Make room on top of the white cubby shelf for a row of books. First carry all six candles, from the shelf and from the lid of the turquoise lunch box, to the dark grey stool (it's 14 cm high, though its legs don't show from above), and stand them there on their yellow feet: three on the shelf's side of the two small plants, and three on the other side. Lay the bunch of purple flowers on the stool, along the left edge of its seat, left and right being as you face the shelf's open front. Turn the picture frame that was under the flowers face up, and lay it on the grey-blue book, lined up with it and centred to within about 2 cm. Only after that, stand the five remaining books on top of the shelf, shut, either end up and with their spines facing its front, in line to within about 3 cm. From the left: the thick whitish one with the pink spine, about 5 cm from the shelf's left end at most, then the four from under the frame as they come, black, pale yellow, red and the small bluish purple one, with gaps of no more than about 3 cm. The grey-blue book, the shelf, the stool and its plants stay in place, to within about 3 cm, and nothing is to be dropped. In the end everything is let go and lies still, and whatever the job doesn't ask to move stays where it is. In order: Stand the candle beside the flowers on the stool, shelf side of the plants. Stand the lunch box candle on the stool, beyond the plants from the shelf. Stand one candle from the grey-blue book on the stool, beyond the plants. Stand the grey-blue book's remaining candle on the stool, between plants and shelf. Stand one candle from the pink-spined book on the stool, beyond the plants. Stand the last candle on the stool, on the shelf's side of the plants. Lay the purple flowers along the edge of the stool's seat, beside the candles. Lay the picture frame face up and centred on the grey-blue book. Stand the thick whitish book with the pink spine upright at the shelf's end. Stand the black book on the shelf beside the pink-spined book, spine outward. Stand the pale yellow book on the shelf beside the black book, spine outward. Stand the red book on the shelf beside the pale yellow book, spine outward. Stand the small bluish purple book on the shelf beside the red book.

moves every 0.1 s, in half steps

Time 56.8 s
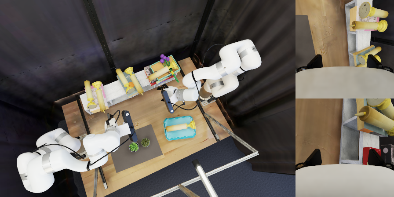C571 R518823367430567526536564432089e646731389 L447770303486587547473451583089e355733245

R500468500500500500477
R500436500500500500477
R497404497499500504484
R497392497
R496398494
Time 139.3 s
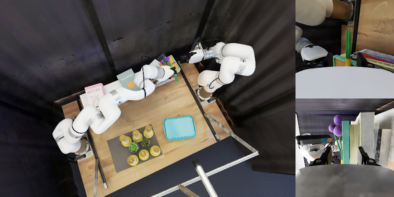C571 R559804428403500475500400499051e617726374 L543795394563573527435569467051e419757311

L535556516e533562521
L519528507e517534511
L506494502
L502490501
hold
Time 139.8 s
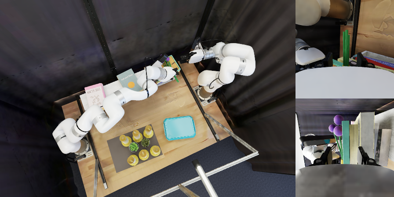C571 R559804428403500475500400499051e617726374 L547803396563573527435568467051e423765314

hold
hold
L500500500500500500460
L500500500500500500460
L500500500500500500460
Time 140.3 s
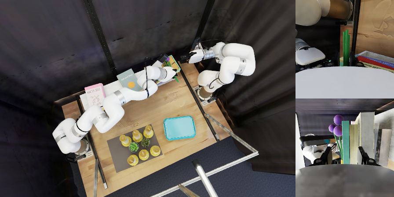C571 R559804428403500475500400499051e617726374 L547803396563573527435568467018e423764313

L500500500500500500478
L500500500500500500486
L500500500500500500486
L500500500500500500486
L498486484
L495472468
L494456450
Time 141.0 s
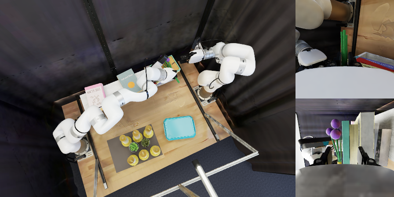C571 R559804428403500475500400499051e617726374 L547798391563573527435568467014e422760311

L492452443
L492458448
L493466458
L495486481
L498496495
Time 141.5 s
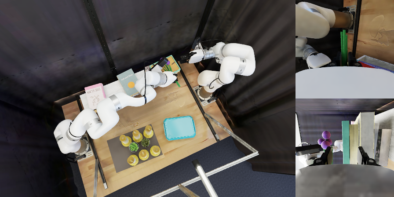C571 R559804428403500475500400499051e617726374 L546790381563573527435568467014e418751304

hold
hold
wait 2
L502496490e500496496
L507486455497502503490e494486483
L512470404490506503490e487472467
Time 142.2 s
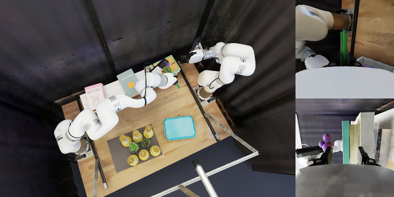C571 R559804428403500475500400499051e617726374 L546789374562575525433566466014e416748301

L513454355488510504490e474456451
L503448316484510507490e462446442
L487444285482512508490e448442435
L463442263482514512490e432440431
L435444252485514516490e416442433
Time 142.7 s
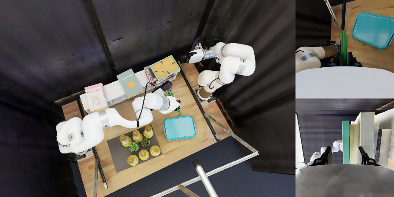C571 R559804428403500475500400499051e617726374 L541774321556583507425554462014e403735286

L406448251487514516490e399448439
L376454261489514517490e384456451
L348466282493512519490e375466469
L329476311497508518490e368478485
L317486341502506518490e371492501
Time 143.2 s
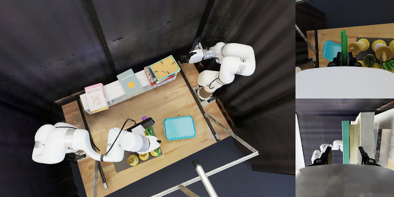C571 R559804428403500475500400499051e617726374 L504764264541591498414538465014e372725277

L316496371505506515490e375504518
L322506405508504512490e384514532
L334514436509502510490e398522542
L354516461508500507490e414526546
L379518481509500504490e431528546
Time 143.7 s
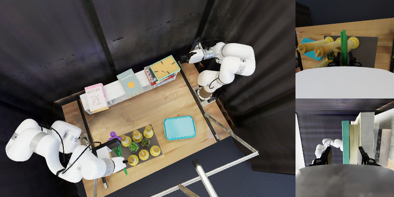C571 R559804428403500475500400499051e617726374 L461766245532594504411532467014e346729285

L405518491508500501490e447526542
L431514495e464520531
L462510498504500501490e480512518
L487504501e496504505
hold
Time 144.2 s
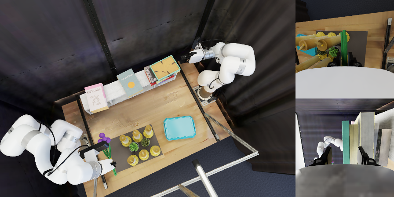C571 R559804428403500475500400499051e617726374 L448768245532595508411533467014e338733291

hold
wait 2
L505514498e500500500
L515548495e501500498
L524596494502498501490e501498496
L523640496e505496493
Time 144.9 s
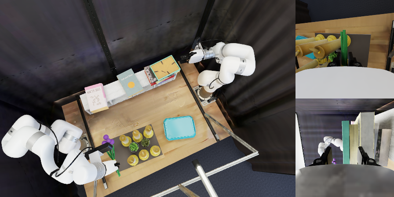C571 R559804428403500475500400499051e617726374 L453781243534594508412534467014e339733291

L511670500503498503490e505496491
L493682506e505496491
L476680512504502506490e505496491
L464660516502502507490e505496493
L459626516500500506490e504498495
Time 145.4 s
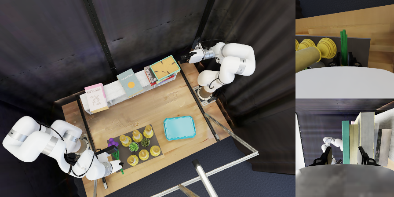C571 R559804428403500475500400499051e617726374 L451821243533594507412534467014e340732289

L469578514e501498496
L484534509e501498498
L497508503
hold
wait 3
L500504500
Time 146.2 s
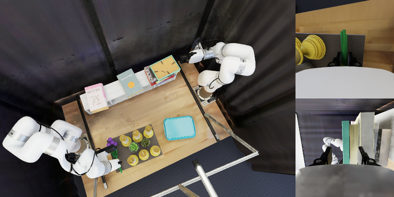C571 R559804428403500475500400499051e617726374 L448828245532594508411533467014e340732288

L500506500
L499506502
L500506500
L500506500
L497506501
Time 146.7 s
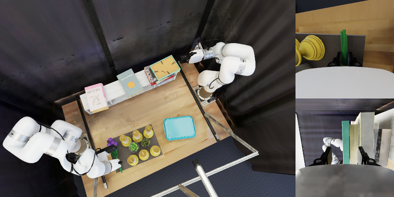C571 R559804428403500475500400499051e617726374 L448830245532594508411533467014e341731288

L498504499
L500504500
L500506500
L499506502
L499506502
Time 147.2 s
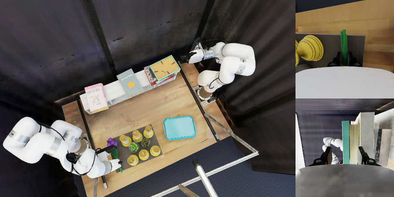C571 R559804428403500475500400499051e617726374 L448831245532594508411533467014e341731288

hold
hold
hold
hold
L500500500500500500518
L500500500500500500518
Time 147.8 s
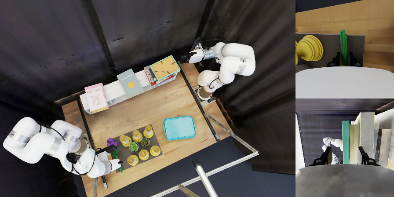C571 R559804428403500475500400499051e617726374 L448831245532594508411533467022e341731288

L500500500500500500515
hold
hold
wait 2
L493466497
L487432495
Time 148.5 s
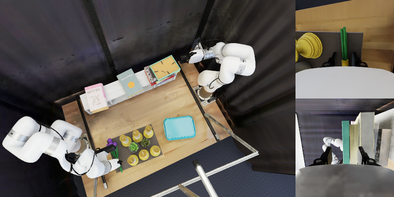C571 R559804428403500475500400499051e617726374 L446827245530595509411531467031e339733289

L479404483
L464398477
L463406473
L466418476
L482454486
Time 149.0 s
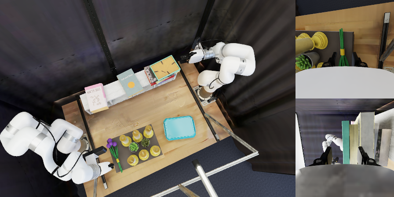C571 R559804428403500475500400499051e617726374 L437806241531595508411532467031e330739297

L499484491
L499500497
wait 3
L502496507499496502500e503498499
L511490528493482506500e504496495
L521480557487462512500e507492492
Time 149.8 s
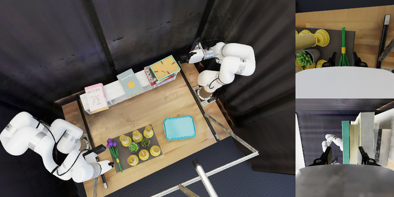C571 R559804428403500475500400499051e617726374 L438804245527596508414528457031e330739297

L524470587480444518500e511488489
L526462611475432520500e514488486
L519462634474420524500e514486486
L507464653473412526500e516486487
L489464665471410525500e515488489
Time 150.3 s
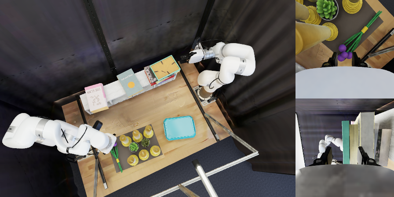C571 R559804428403500475500400499051e617726374 L441797274504600499455501411031e333736293

L466468669470408527500e513490490
L448474662473410526500e513492490
L434478648475416525500e510492491
L427482626478426524500e508494495
L430486602482440519500e506496496
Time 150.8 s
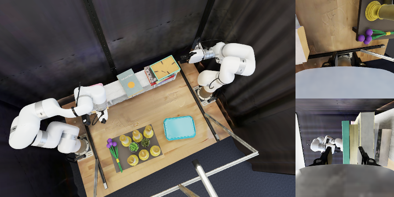C571 R559804428403500475500400499051e617726374 L423791315490595470539476411031e336734291

L442490572487454512500e502498494
L465494540493472508500e501498496
L487498516499490504500e503498499
L499500504
hold
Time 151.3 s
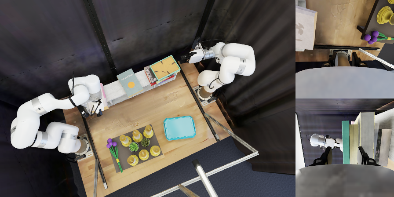C571 R559804428403500475500400499051e617726374 L417790322490593464555474421031e336734290

hold
hold
R496502499500500500484
R493504497500500500484
R486502492500498500490
R481500488
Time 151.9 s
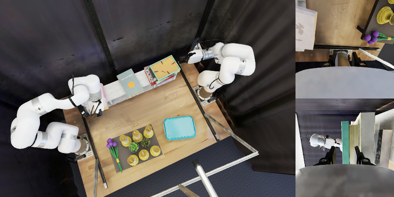C571 R557804427403500475500400499037e616726374 L417789322491593464555475421031e336734290

R482500486
R484502487
R485502490
R487500490
R488500491
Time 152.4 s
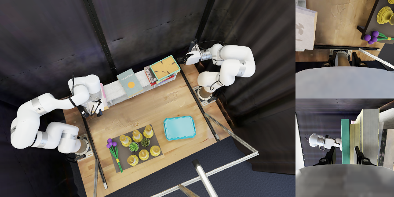C571 R553804425403500475500400499037e616727371 L417790323491593464555475421031e336734290

R490502494
R490502494
R490500494
R492500493
R494500493
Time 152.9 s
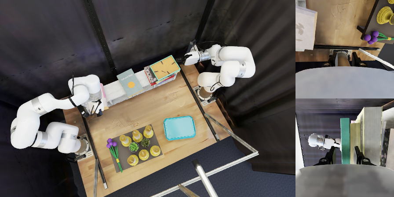C571 R550804424403500475500400499037e616727369 L417790323491593464555475421031e336734290

R493500495
R493500495
R493500495
R493502495
R493502495
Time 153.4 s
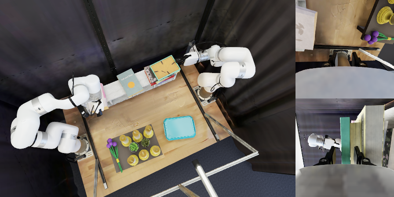C571 R549804423403500475500400499037e616727368 L417790323491593464555475421031e336734290

R493500495
R495500496
R495500496
R493500495
R493500495
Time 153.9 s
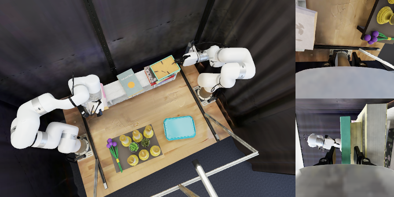C571 R547804422403500475500400499037e616728366 L417790323491593464555475421031e336734290

R495500496
hold
hold
hold
hold
R500502500498500499463
